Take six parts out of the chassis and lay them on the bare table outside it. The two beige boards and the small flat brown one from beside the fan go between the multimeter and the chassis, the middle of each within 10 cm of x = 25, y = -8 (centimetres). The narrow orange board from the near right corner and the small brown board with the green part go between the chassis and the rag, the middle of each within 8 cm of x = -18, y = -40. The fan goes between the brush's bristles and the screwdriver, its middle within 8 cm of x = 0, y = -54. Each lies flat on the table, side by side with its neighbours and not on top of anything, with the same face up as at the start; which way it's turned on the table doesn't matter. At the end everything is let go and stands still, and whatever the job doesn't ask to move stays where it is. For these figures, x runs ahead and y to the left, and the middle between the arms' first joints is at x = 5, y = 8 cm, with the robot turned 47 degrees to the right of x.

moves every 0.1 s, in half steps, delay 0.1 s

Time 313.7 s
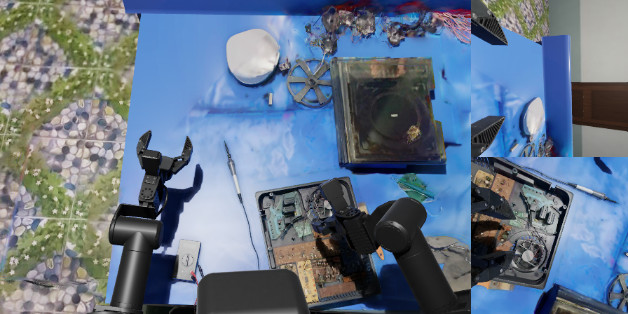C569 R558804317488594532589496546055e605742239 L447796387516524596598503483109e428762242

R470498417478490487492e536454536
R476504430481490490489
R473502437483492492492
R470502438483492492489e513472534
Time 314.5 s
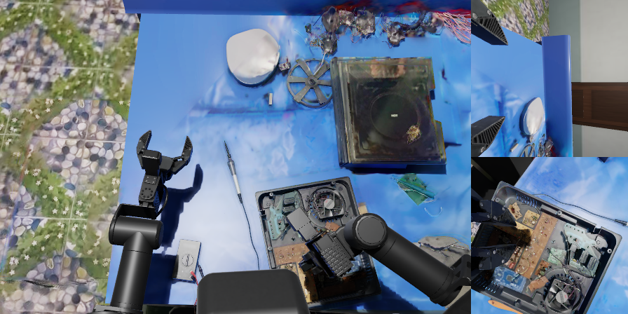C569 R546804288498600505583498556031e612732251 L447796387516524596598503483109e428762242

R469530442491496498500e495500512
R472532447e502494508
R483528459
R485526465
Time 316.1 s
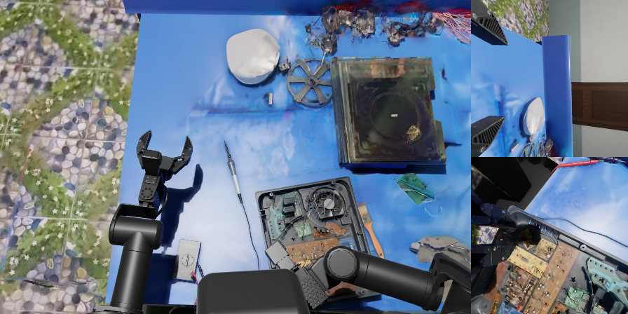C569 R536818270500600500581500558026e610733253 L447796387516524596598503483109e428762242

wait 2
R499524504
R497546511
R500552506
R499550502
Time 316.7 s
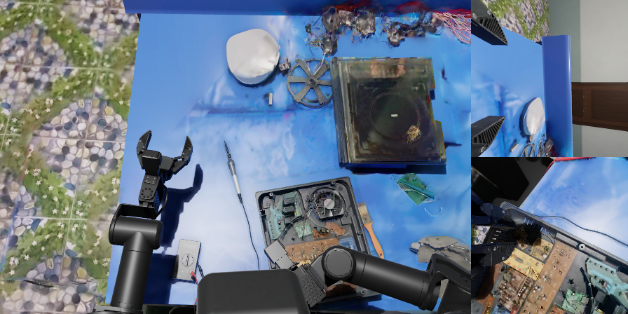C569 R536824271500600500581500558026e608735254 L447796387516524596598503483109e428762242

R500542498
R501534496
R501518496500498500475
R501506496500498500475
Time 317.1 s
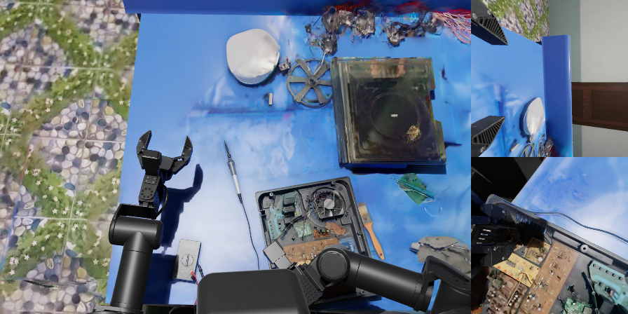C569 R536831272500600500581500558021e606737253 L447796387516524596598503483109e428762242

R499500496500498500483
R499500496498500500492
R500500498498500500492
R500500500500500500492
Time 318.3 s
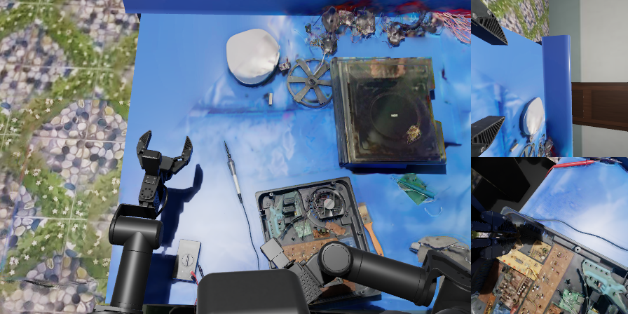C569 R533818272500600500581500559009e607735256 L447796387516524596598503483109e428762242

Re501492512
R503498503
hold
hold
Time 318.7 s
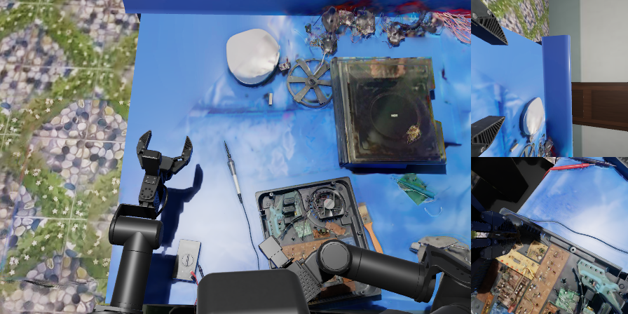C569 R533817273500600500581500559009e606734258 L447796387516524596598503483109e428762242

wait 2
R478496504
R459492508
R441492513
R436494516e452510554
R432496515e448504563
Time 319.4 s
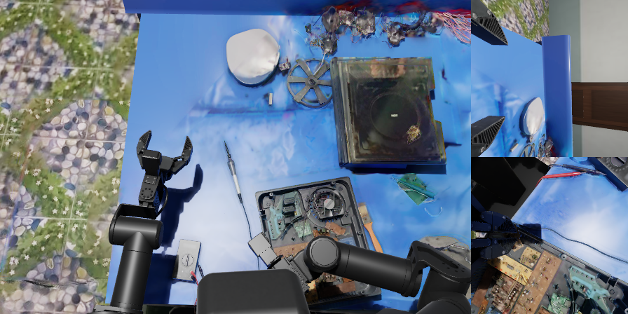C569 R524816275500600500581500558009e600738262 L447796387516524596598503483109e428762242

R437496518
R436500516
R434502515
R438516514e441494552
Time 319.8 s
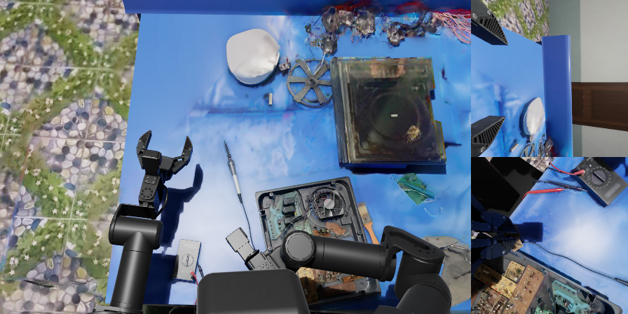C569 R511815278500600500581500559009e590739272 L447796387516524596598503483109e428762242

R441528513e444488554
R463540516
R473544509
R486534503
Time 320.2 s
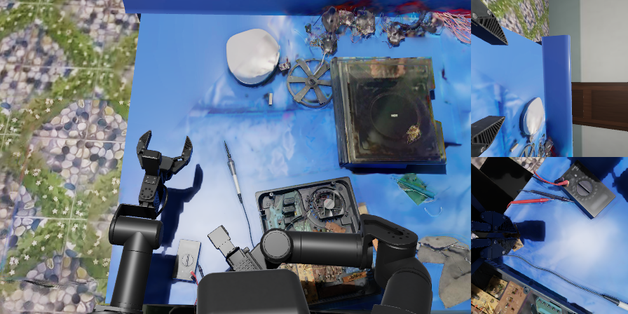C569 R500822280499600500581500558009e580739279 L447796387516524596598503483109e428762242

R491530498e482492517
R494530500e484488519
R500526506
R499522502
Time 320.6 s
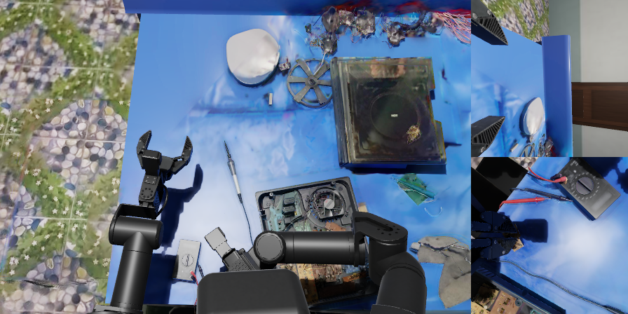C569 R498828280499600500581501559009e576739281 L447796387516524596598503483109e428762242

R498518500
R500516498
R500512498e492494510
R500512498e491492513
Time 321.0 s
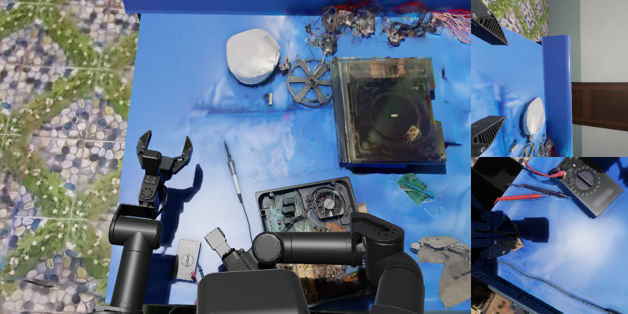C569 R498831281499600500581500558009e575740281 L447796387516524596598503483109e428762242

R500512502
R500512502
R500506500500498498515
R500504500500498498515
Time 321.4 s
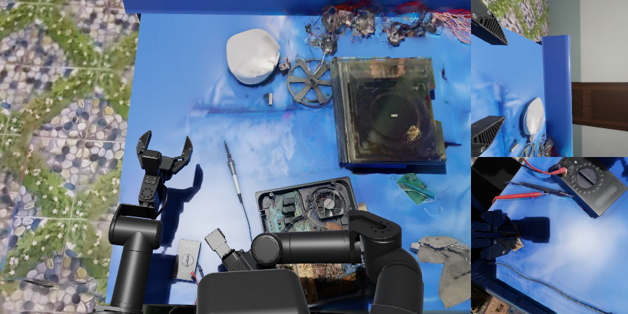C569 R498833281500600500581500559010e574739282 L447796387516524596598503483109e428762242

R500502500500500500512
R500502500500500500505
hold
hold
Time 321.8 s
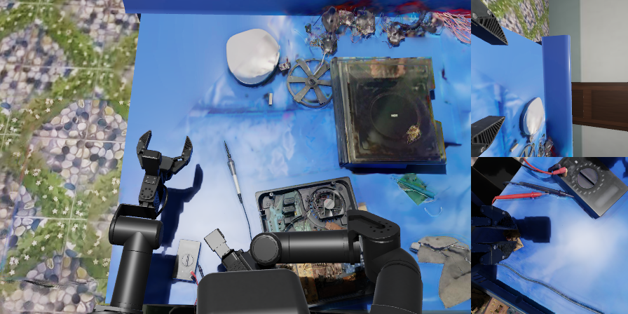C569 R498834281500600500581500559022e574739282 L447796387516524596598503483109e428762242

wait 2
R504480501
R511460501
R529456509
R546460511
R559468512
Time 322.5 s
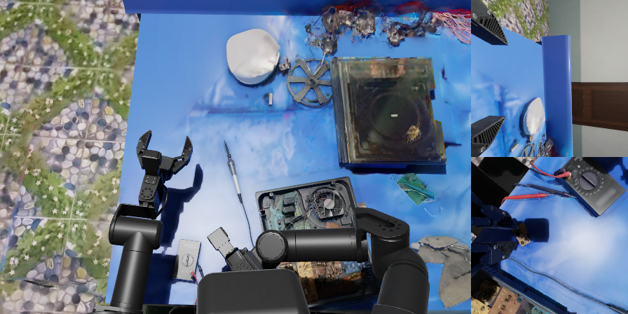C569 R502827280500600499580500559022e579736283 L447796387516524596598503483109e428762242

R561474511e556462502
R563482513e556460500
R566486514
R567490512
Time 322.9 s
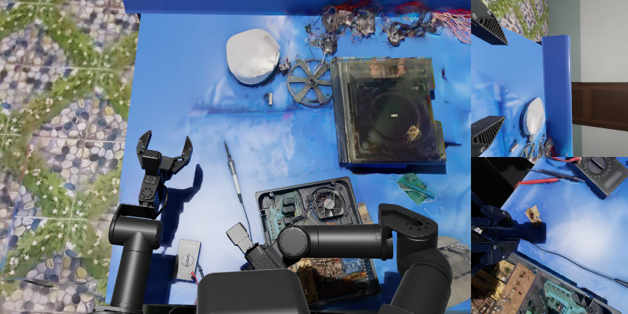C569 R514822282500600499581501559022e590729282 L447796387516524596598503483109e428762242

R567494510502498500500
R541496508
R534498506500500500505
R536498505500500500505
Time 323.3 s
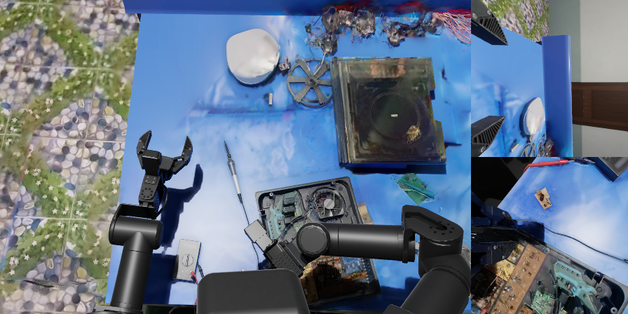C569 R525821284500600500580500560023e599725279 L447796387516524596598503483109e428762242

R541498508
R522498505
R519498503
R519498503
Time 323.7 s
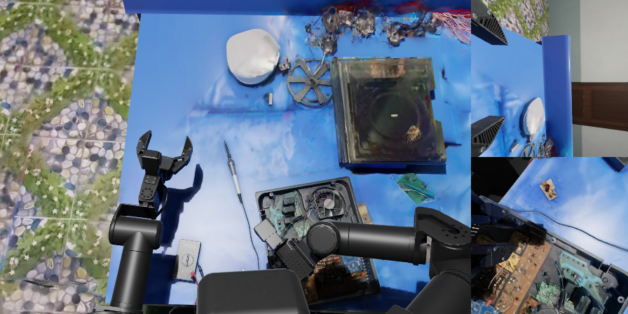C569 R531821285500600500580500560027e603722277 L447796387516524596598503483109e428762242

R522498505
R517498504
R511500503
R511500503
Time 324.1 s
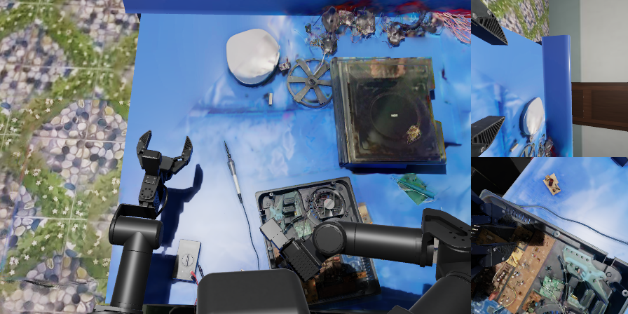C569 R535821285500600500580500560027e605720275 L447796387516524596598503483109e428762242

R513498503
R516498504
R511498503
R505498503
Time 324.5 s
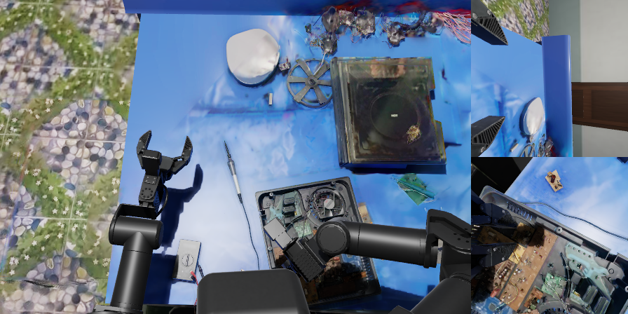C569 R537821285500600500580500560027e606720274 L447796387516524596598503483109e428762242

hold
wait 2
R493514512
R485530522500498500500
R487538516
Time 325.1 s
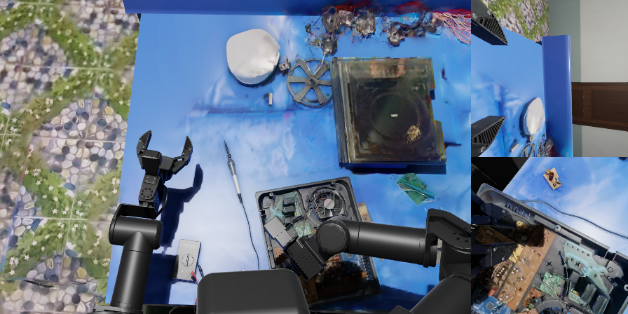C569 R536823287500600500580500560027e606720275 L447796387516524596598503483109e428762242

R495540505
R500536498
R499528496
R499516496498500500473
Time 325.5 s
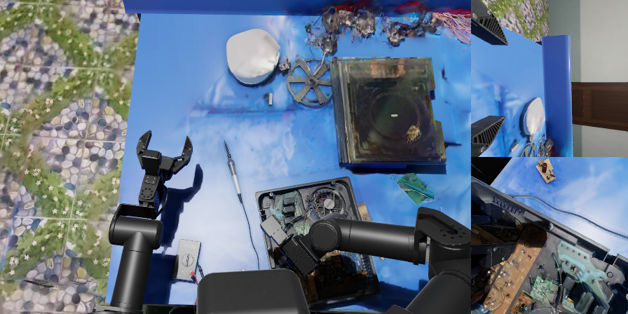C569 R535830289500600500579500561027e602723277 L447796387516524596598503483109e428762242

R501506496498500500473
R502502500500500500482
R500502500500500500494
R500500498500500500494
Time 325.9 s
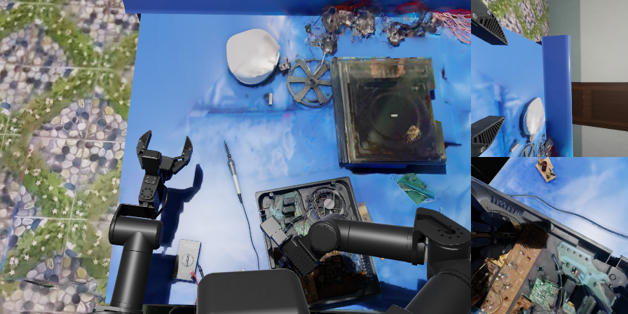C569 R535831289500600500579500561007e602724277 L447796387516524596598503483109e428762242

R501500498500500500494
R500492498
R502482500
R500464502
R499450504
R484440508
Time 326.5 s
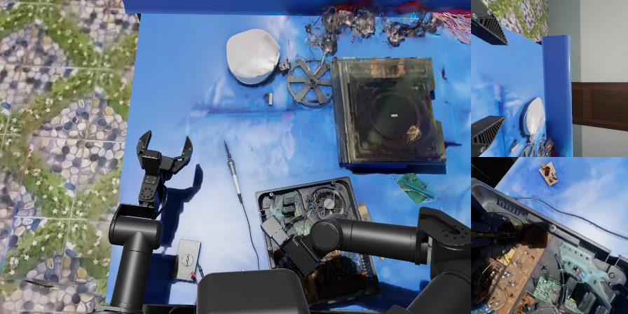C569 R535827288500600499579500561007e603722277 L447796387516524596598503483109e428762242

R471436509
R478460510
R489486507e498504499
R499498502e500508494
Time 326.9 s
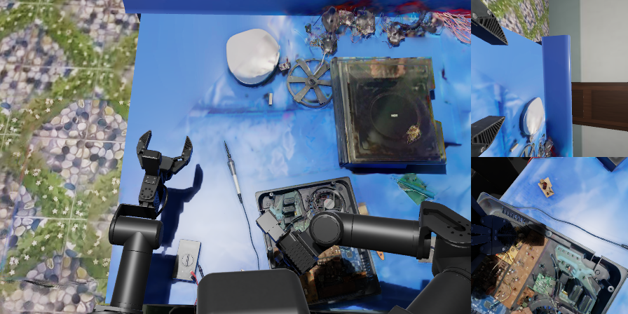C569 R532817289500600500579500561000e603719278 L447796387516524596598503483109e428762242

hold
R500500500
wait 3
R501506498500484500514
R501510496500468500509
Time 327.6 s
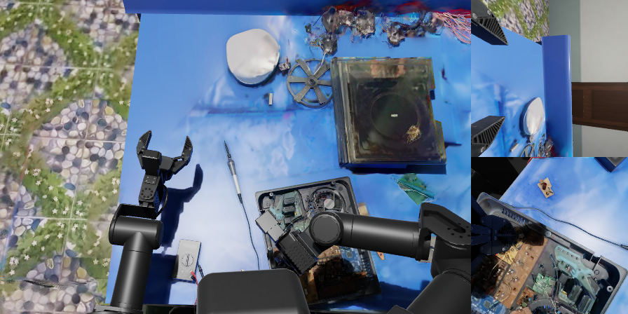C569 R532817289500600500578500563001e603720278 L447796387516524596598503483109e428762242

R501512496500464500513
R501512496500464500507
R503512495500464500512
R501512496500462500510
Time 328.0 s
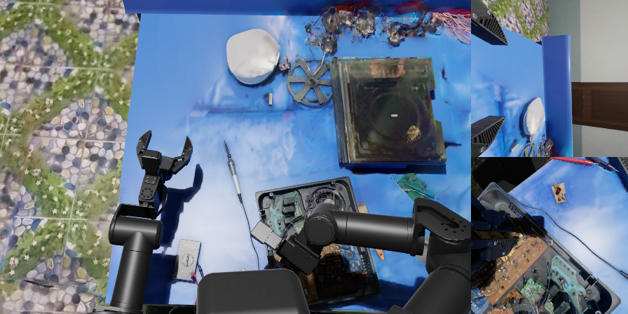C569 R533820288500600500559500580014e600720281 L447796387516524596598503483109e428762242

R500510494500466500513
R499508494500468500509
R499504496500482500505
hold
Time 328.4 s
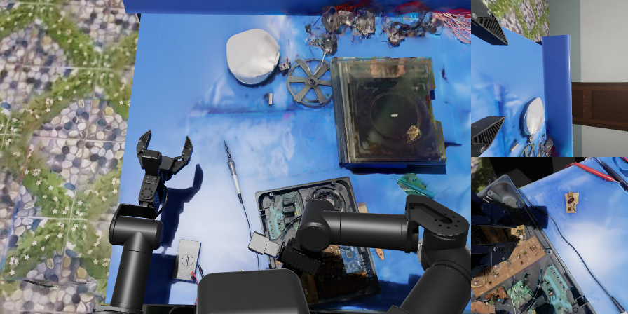C569 R533822287500600500540500592027e598720283 L447796387516524596598503483109e428762242

hold
hold
R491516498
R485532500
R489538497
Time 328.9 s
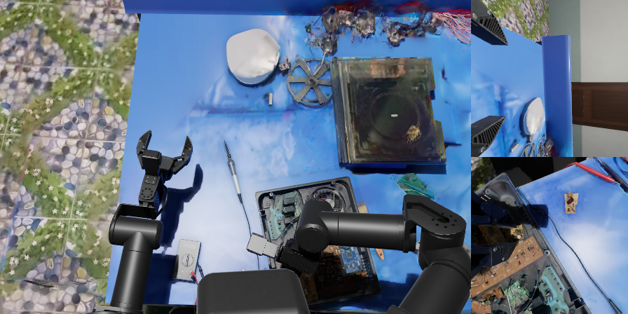C569 R532824288500600501538500592027e597721283 L447796387516524596598503483109e428762242

R495538497
R499532496
R501524496
R499512496498500500473
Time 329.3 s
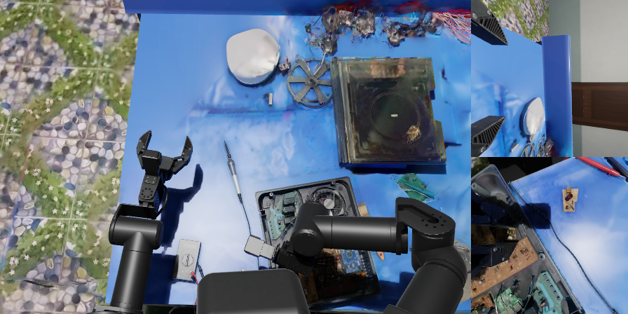C569 R531831287500600500538500592027e595724283 L447796387516524596598503483109e428762242

R500504498500500500473
R500502500500500500482
R500502498500500500494
R500502498500500500494
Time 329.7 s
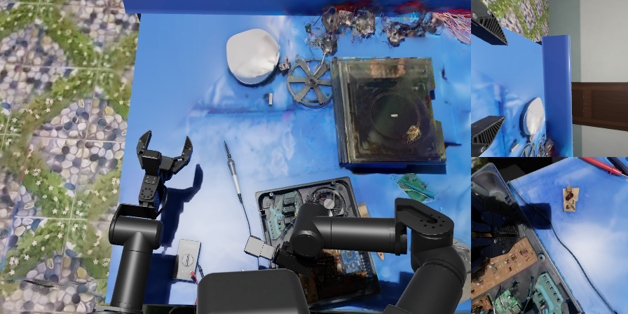C569 R531832287500600500538500592007e594724283 L447796387516524596598503483109e428762242

R500502498500500500494
R500492498
R500482498
R500464502
R500450508
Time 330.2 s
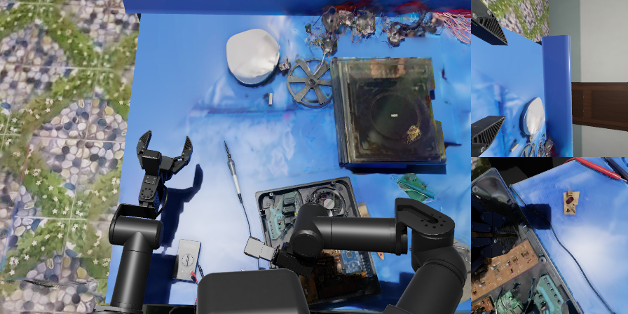C569 R531829286500600499538501592007e595723283 L447796387516524596598503483109e428762242

R486440512
R472434513
R479458514
R490486511
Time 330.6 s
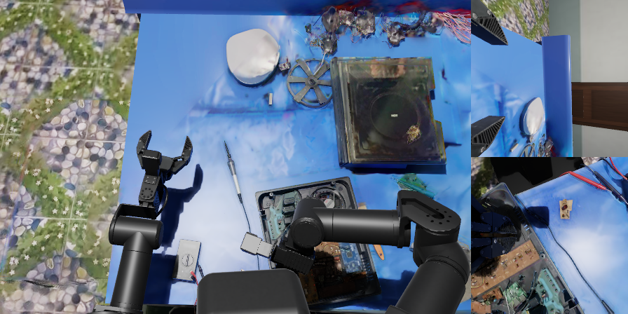C569 R528819287500600499539501592007e595720285 L447796387516524596598503483109e428762242

hold
hold
R478494504500492500494
R456492505500482500494
R438490508500478500494
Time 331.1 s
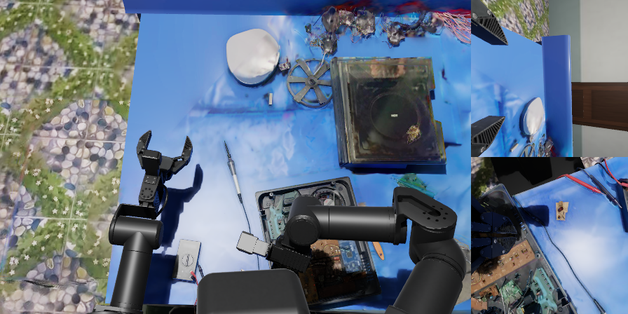C569 R525817288500600499535501594007e591720288 L447796387516524596598503483109e428762242

R434492509502478500494
R432494507500478500494
R433496505500478500494e424478540
R432496509502478500494e421472539
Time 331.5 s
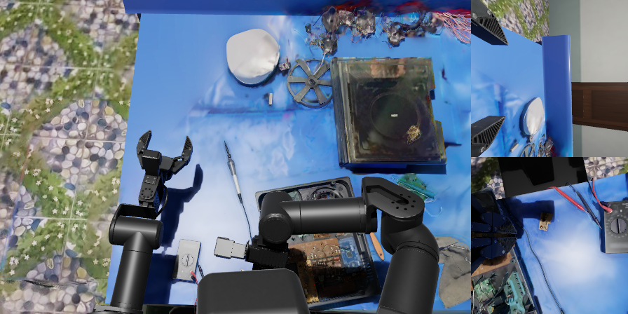C569 R511816288500600499519501598007e577720294 L447796387516524596598503483109e428762242

R437496512502478500494
R437500510502478500494
R434502509502476500494
R434512507500474500494e421480514
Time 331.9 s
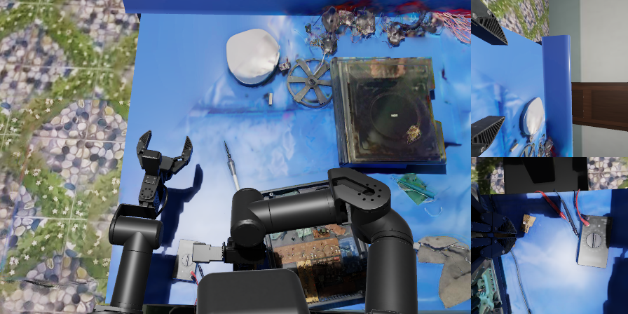C569 R498816290500600500503500600007e562717300 L447796387516524596598503483109e428762242

R437522506500472500494e422476510
R454536508502480500494
R468542504502492500494
R484532500
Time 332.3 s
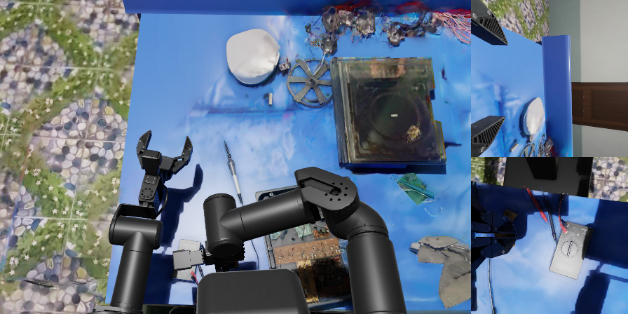C569 R486822291499600500487500599007e549715301 L447796387516524596598503483109e428762242

R488528495
R491528496
R492528492
R495522495
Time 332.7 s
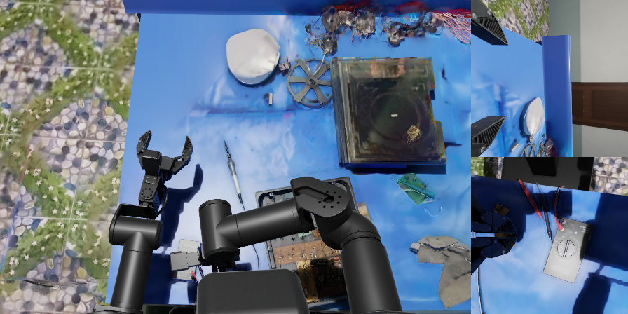C569 R484828292500600501487499599007e547722297 L447796387516524596598503483109e428762242

R496518493
R497514497
R497510497
R500510498
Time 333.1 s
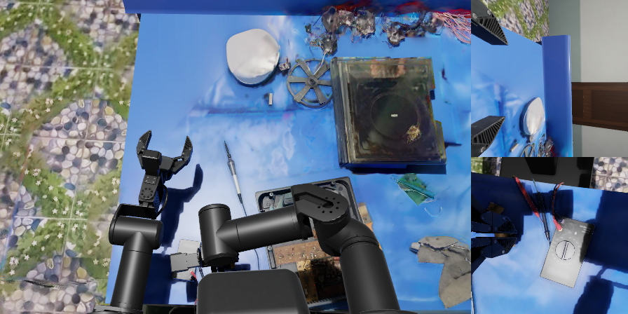C569 R483832291500600500487500599007e546726295 L447796387516524596598503483109e428762242

R500512498
R500512498
R499508496500500500517
R500502500500500500517
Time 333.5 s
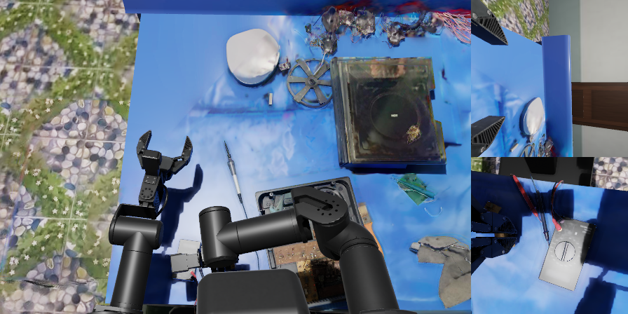C569 R483834291500600500487500599008e546728294 L447796387516524596598503483109e428762242

R500500500498500500513
R498500500500500500506
R501500504
hold
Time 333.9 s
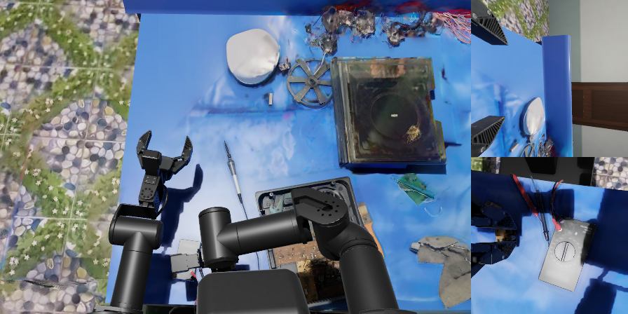C569 R483834291500600500487500599022e547729293 L447796387516524596598503483109e428762242

hold
hold
R502476501
R507454502
R518446514
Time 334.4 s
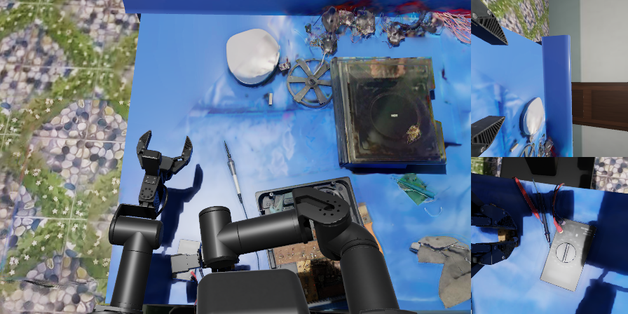C569 R484831290500600500487500599023e548728294 L447796387516524596598503483109e428762242

R531448523
R547460531500500500509e541446533
R552468532500498500509e545436532
R565480543505498497511
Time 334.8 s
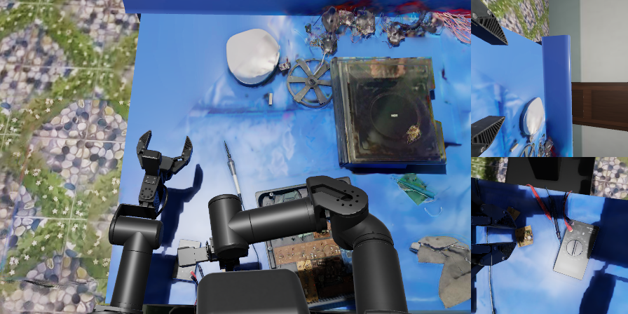C569 R490822293499600498487502599027e555721298 L447796387516524596598503483109e428762242

R565488537504498499508
R566496533502500500509
R567498535501500498507e550452510
R564502533500498498509e547454507
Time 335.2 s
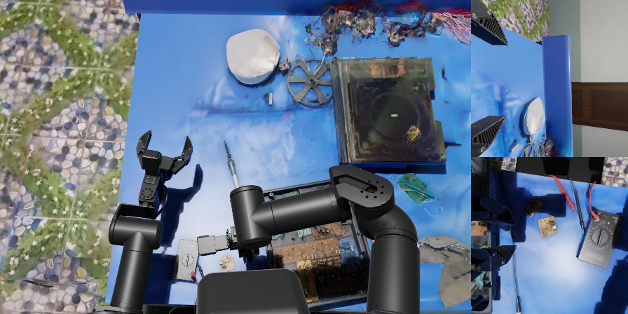C569 R503820300500600500486500599038e566713301 L447796387516524596598503483109e428762242

R568502538502498500507
R569502534502500500509
R568502530500500498507
R566502533501500498509
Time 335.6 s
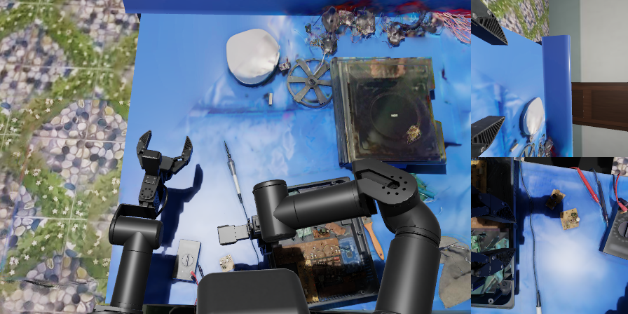C569 R515820307499600499485501599048e576705301 L447796387516524596598503483109e428762242

R569502534501500498507
R568502530500500498510
R566502533502500500507
R566502533502498500509
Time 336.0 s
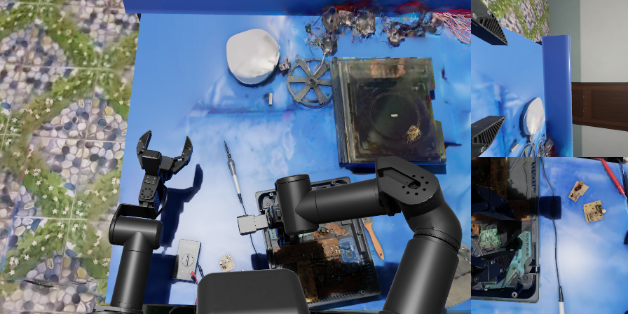C569 R528820314499600500484500599058e584699299 L447796387516524596598503483109e428762242

R568504530500500498507
R568504532500500498510
R569502534501500498507e540490477
R568502532501500498509e540494477
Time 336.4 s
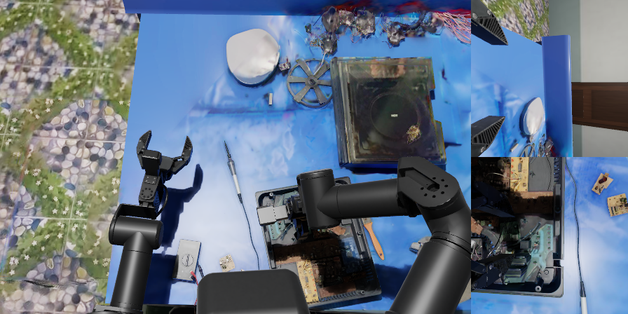C569 R541821320500600500483500599067e592695296 L447796387516524596598503483109e428762242

R565504529500502500507
R568504530500500500510
R569502534501500498507
R544502520501502498505
